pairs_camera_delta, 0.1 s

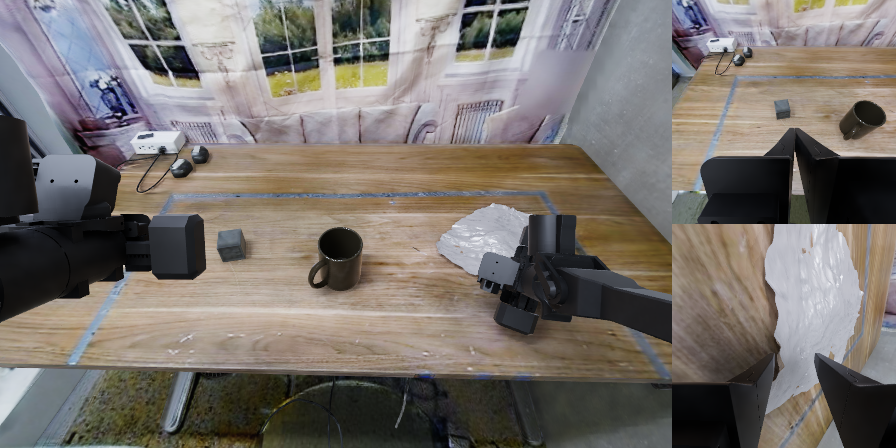R 362 103 614, 28 8 96, 31 -95 -1, 37. L -224 12 371, 0 -14 99, 100 0 0, 0. Camera 572, -1 -69 -73

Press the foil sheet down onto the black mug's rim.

R: position x=+2 y=+0 z=+5 rotation rx=+0.0 ry=+0.0 rz=-0.2 grip=+1 | L: position x=+0 y=+0 z=+0
